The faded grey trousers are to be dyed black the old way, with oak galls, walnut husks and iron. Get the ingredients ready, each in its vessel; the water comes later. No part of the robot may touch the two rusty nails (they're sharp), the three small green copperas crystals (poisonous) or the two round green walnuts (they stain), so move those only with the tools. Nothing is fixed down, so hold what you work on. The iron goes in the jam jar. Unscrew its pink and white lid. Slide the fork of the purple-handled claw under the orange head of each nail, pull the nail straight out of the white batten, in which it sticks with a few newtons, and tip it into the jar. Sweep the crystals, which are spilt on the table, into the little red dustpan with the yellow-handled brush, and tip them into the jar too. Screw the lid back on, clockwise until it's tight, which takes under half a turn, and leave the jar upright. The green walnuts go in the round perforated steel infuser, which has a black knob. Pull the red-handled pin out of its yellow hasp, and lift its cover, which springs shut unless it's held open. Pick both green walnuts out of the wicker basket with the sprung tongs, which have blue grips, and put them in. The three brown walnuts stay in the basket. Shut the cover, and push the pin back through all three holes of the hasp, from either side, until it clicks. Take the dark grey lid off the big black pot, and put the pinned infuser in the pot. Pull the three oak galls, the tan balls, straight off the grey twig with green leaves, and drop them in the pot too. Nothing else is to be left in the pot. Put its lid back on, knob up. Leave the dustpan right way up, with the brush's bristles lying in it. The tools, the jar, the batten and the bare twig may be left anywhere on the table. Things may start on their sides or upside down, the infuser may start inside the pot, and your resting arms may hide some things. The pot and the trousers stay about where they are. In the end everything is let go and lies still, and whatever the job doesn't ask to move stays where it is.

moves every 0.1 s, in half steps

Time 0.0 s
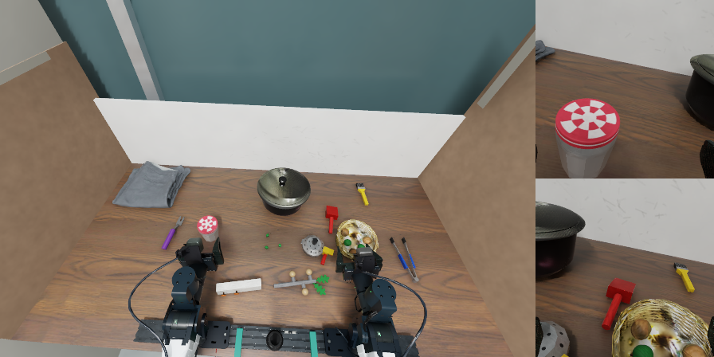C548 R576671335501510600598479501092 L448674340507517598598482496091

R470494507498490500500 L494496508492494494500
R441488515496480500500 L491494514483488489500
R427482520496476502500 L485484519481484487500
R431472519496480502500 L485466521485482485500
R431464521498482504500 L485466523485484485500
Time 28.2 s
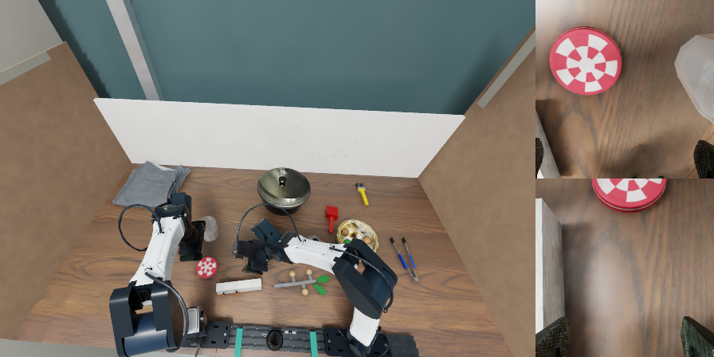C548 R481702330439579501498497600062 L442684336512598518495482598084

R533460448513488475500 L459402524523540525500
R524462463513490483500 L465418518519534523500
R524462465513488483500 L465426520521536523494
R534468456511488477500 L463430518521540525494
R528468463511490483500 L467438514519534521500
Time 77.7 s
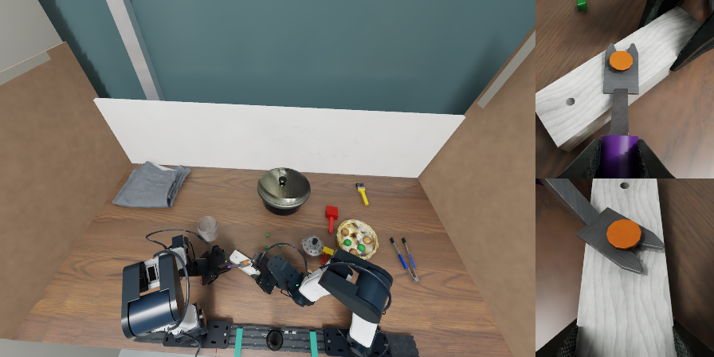C548 R491716330435563542553498585044 L467707329573566518528496404020

R535550486491504484490 L506498498
R535550486491504484490 L506498498
R535550486491504484490 L506498498
R535550486491504484490 L506498498
R535550486491504484490 L504500498
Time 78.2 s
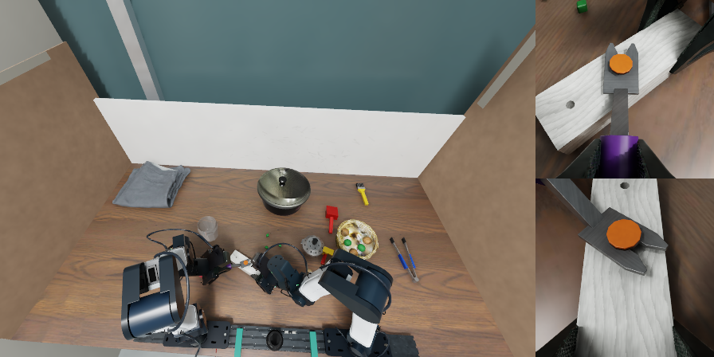C548 R491716330435563542553498585044 L468707329573566518528496404020

R535550486491504484490
R535550486491504484490
R535550486491504484490
R535550486491504484490
R535550486491504484490 L496486506506500496490
R535550486491504484490 L493470514511500489490
R535550486491504484490 L491464516513500487490
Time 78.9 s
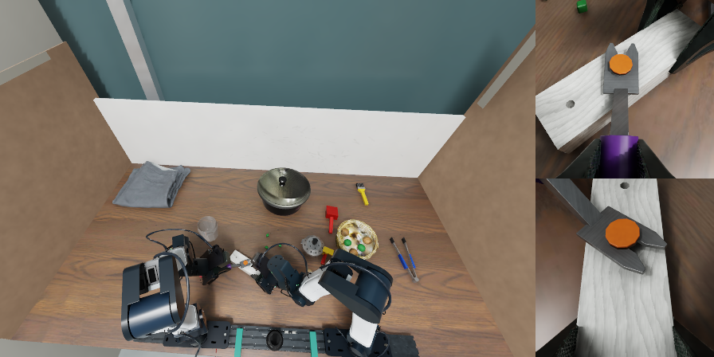C548 R491716330434563542552498585044 L467707329573566518528496404020

R535550486491504484490 L493460516513500487490
R537550488491506484490 L497452520513500485490
R540548492491508484490 L499444522515500483490
R542548494491510482490 L501432524519498477490
R546550498491512482490 L505418528523498473490
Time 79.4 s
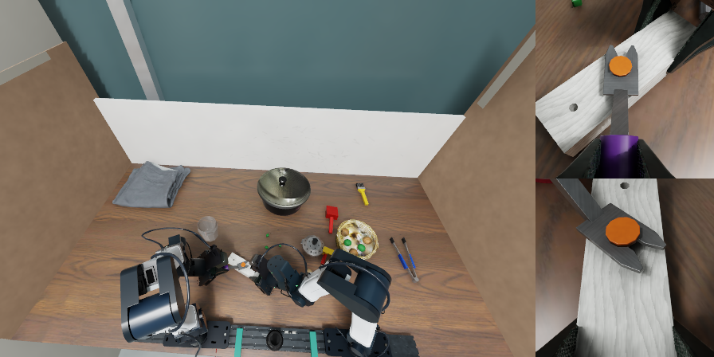C548 R489716328431562538548500588044 L466704327573567515527493404020

R548548502493516480490 L511426527523498473490
R548550504493516480490 L511446525519498477490
R550550503495516480490 L501476518511498489490
R548550504495516480490 L497486514506498496490
R550550503495516480490 L495490512
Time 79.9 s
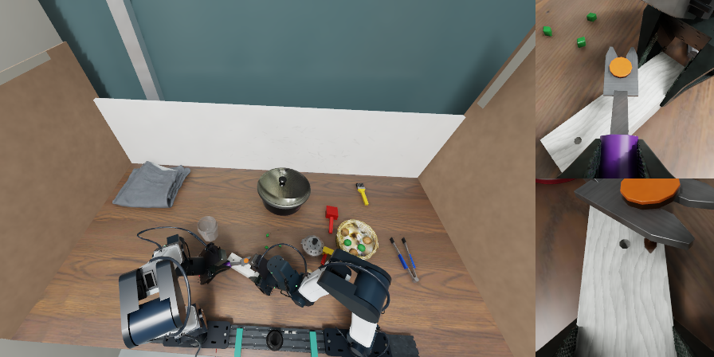C548 R489716328431562538548500588044 L469698328579558518526495404020

R550550503495514480490 L493490512
R550550503495514480490 L493490512
R550550503495514480490 L493490512
R550550503495514480490 L493490512
R550550503495514480490 L493492512
R550550503495514480490 L495492512
R550550503495514480490 L495494510
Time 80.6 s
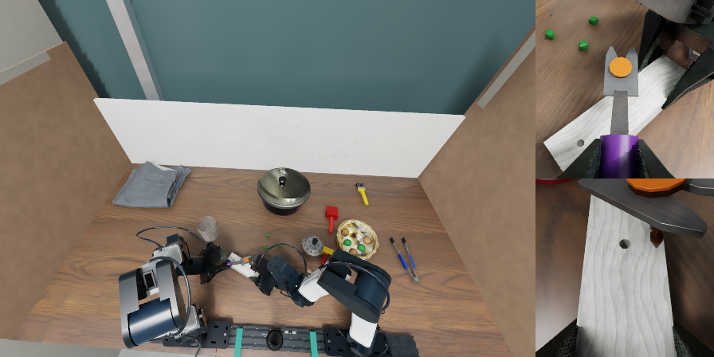C548 R489716328431562538548500587044 L469698328580557519526495404020

R550550503495514480490 L494496508
R550550503495514480490 L496498504
R550550503495514480490
R550550503495514480490
R550550503495514480490
R550550503495514480490 L498476500
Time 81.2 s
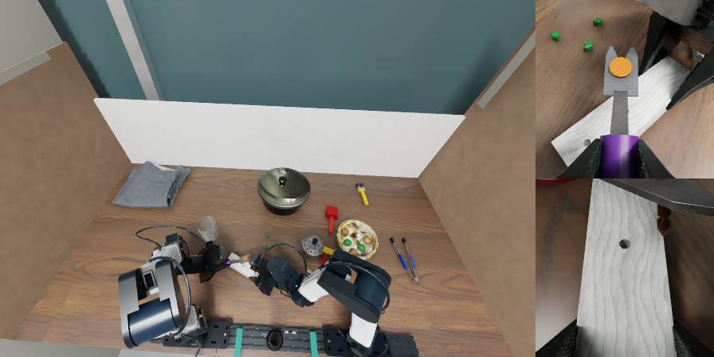C548 R489716328431562538548500587044 L468697329580557519527495404020

R550550503495514480490 L494452502500498500490
R550550503495514480490 L477426513506492502490
R550550503495514480490 L461414522508488504490
R550550503495514480490 L447416529508484504490
R550550503495514480490 L440422533506482504490
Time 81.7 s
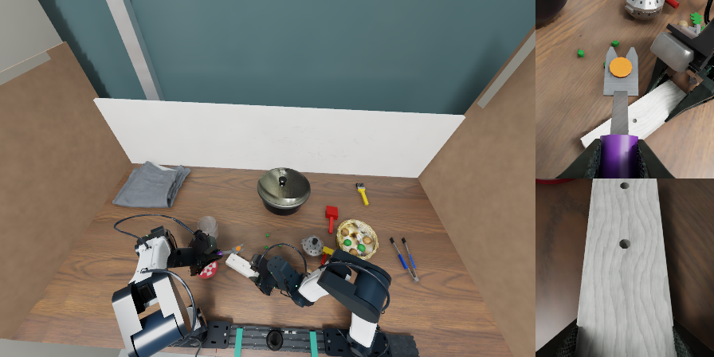C548 R489716328431562538548500587044 L461680332579556526536492407020

R550550503495514480490 L432448533504478502490
R550550503495514480490 L426470536504476502490
R550550503495514480490 L437490527500478500490
R550550503495514480490 L437498527498478498490
R550550503495514480490 L433504529498474498490
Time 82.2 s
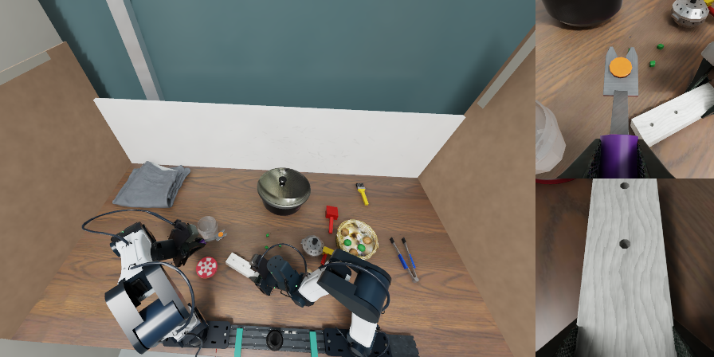C548 R489716328431562538548500587044 L446674338572556540552495415020

R550550503495514480490 L435506529496474496490
R550550503495514480490 L435512529496472496490
R550550503495514480490 L437518529496474494490
R550550503495514480490 L443520527494474492490
R550550503495514480490 L461514518494482492490
